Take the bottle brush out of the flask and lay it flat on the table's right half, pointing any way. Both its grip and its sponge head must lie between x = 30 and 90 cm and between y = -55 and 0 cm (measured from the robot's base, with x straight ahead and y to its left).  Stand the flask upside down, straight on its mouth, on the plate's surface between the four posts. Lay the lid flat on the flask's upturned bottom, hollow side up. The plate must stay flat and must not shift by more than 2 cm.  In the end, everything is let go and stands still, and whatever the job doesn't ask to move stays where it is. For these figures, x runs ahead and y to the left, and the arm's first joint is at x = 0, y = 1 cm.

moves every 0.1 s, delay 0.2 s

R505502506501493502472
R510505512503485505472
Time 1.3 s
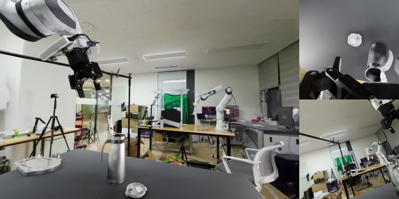C496 R442491366534594504413530538084e398402248

R516508522505474509474
R519512528506466513483
R518513532508460516492
R516514534509457517500
R513513536510457516500
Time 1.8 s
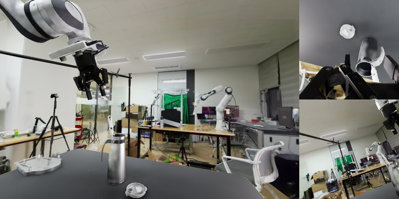C496 R447492372524596516404522517055e402401249

R512512537510458515500
R510511540511459514500
R511509543511459514500
R512510546512458514500
R512511546511458514500
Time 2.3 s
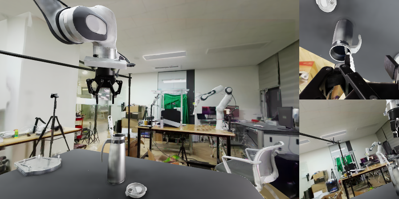C496 R452497382491595531406502467056e415399257

R513513550512457514500
R514515554513456513500
R515518555513459512500
R515520555512462511500
R515520549510470508500
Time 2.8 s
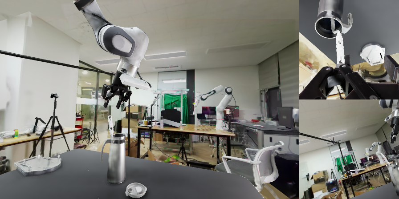C496 R454502394456584531435494424056e423401280

R514518542508476507500
R511511530506485504500
R507503520504491503500
R504496513503495502500
R502492508503497502500
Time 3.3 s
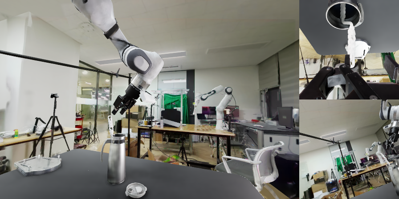C496 R457510407441578521463497407056e428411305

R501491506503498502500
R502493505503499503500
R502495504502499502500
R502498503
R500501502
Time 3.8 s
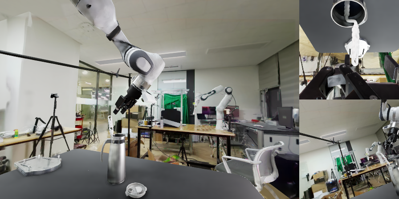C496 R458508409439577521466499406056e429413308

R499502502
R498502501
hold
hold
hold
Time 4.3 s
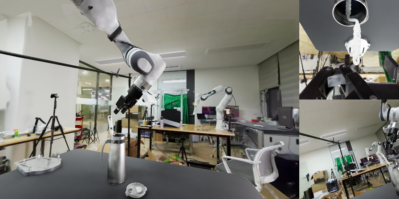C496 R458509410438576521466499406056e430413308

hold
R494510505500502500500
R487522510500504500500
R477536515500505500500
R471547518500506499500
R471546515499505498500
R474540511499503498500
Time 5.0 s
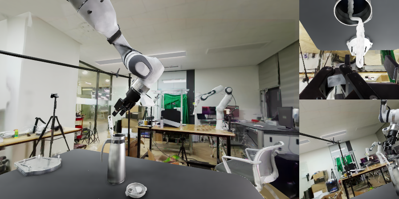C496 R453515414438575523464499407056e429415311

R481530507500502498500
R486522505501502498500
R493514502501502497500
R497509500501502497500
R499505499501502497500
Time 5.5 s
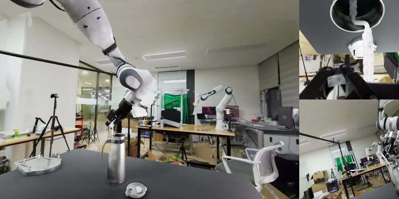C496 R445525418438575523462498407056e428418315

R499504498
R499504498
R499504497
R498502497
R497500497
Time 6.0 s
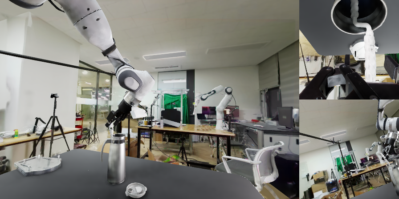C496 R445527418439575524461498408056e427418315

R498497497
R499496498
R501496498
R501498499
hold
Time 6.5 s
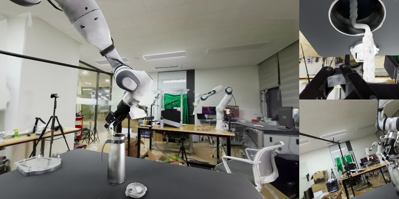C496 R444527418440576525461499408056e426417315

hold
R502501500
hold
hold
hold
hold
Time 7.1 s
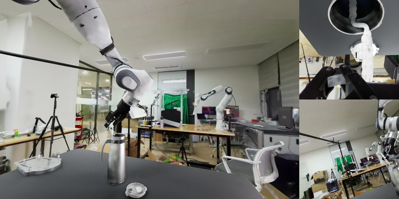C496 R445527417440576526460500408056e426416314

hold
R500501501500499500460
R500501501500499500460
R500501501499499500460
R500501501499500500460
R500501501499500500464
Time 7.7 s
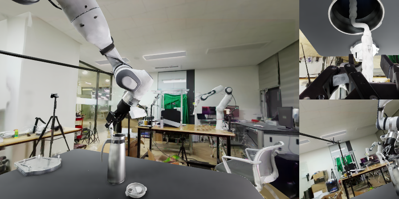C496 R445527417440576526461500408040e426416314

R500501501499500500472
R500501501499500500479
R500501501499500500479
R500501501499500500479
hold
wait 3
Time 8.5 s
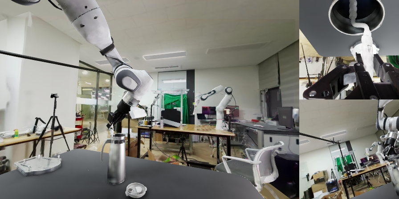C496 R445527418440576525461500408020e426417314

R503494499500500502490
R507489498501500504490
R508481498502500504490
R509474499502500503490
R507463500
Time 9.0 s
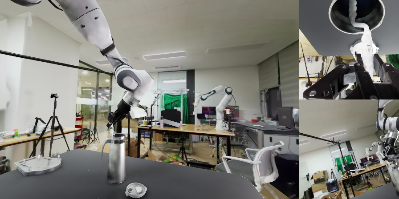C496 R445526418439575525461499408020e427417314

R504454500
R502437498
R501425495
R501415493
R501411492
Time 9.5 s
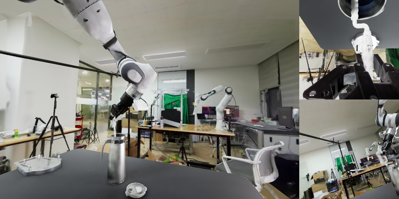C496 R447514420438574526461499408020e428415311

R500410491
R500412492
R500419492
R501425493
R501441494
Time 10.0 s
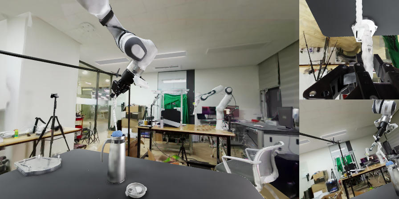C496 R447483420438574526461500408020e427409302

R501454495
R501473496
R501486496
R501494496
R501497496
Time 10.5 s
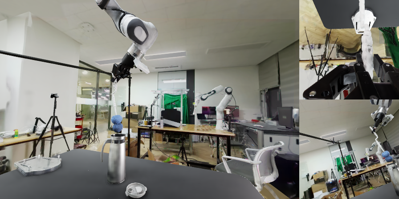C496 R447464419438573527461500408020e427407299

R501497496
R501497497
R500496497
R499497498
R499497498
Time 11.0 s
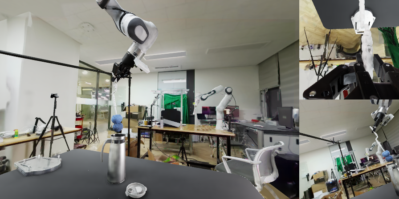C496 R447463419438574526461500408020e427407299

R499498499
hold
hold
hold
hold
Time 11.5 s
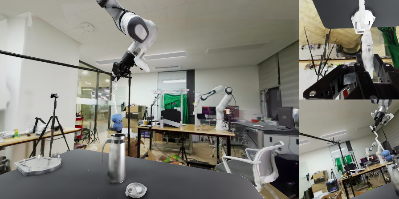C496 R447462418438574526461500408020e427407298

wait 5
R507505484498499492490
R514509470497499484490
R523523453495498473490
R528534443495497464490
R527549440495496461490
R524560441495495462490
R522570444495494464490
